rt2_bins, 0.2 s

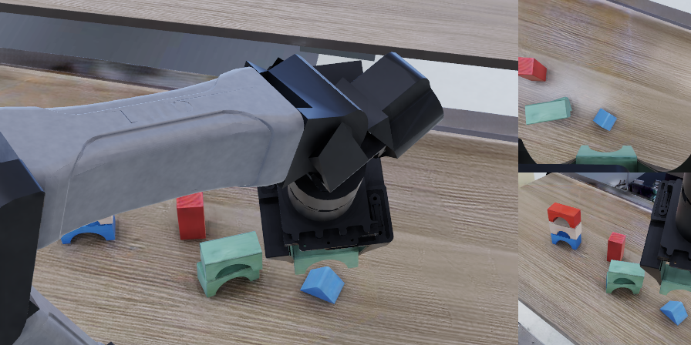R 209 -152 123, 48 7 -88, 29 -95 9, 57. Camera -249 -186 764, 64 13 -76, 20 -98 0

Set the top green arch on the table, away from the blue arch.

0 121 84 111 128 127 84 94
